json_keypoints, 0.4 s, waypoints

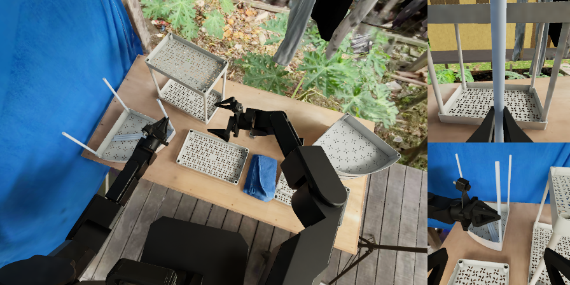R 544 -11 267, 3 97 -22, 100 -3 0, 99. L 546 185 164, 97 -25 1, -25 -97 0, 8. Camera 191 -90 1026, 33 8 -94, 21 -98 -1
{"right": {"points": [540.4, -127.9, 294.1, 485.1, -8.9, 267.6, 603.5, -13.0, 267.2]}, "left": {"points": [429.7, 214.9, 162.7, 542.5, 171.7, 164.1, 549.4, 198.7, 164.1]}}

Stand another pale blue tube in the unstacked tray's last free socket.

{"right": {"points": [540.4, -127.7, 294.2, 484.6, -8.7, 267.7, 604.0, -12.8, 267.3]}, "left": {"points": [429.8, 215.4, 160.4, 543.4, 175.8, 157.0, 548.4, 195.1, 157.0]}}
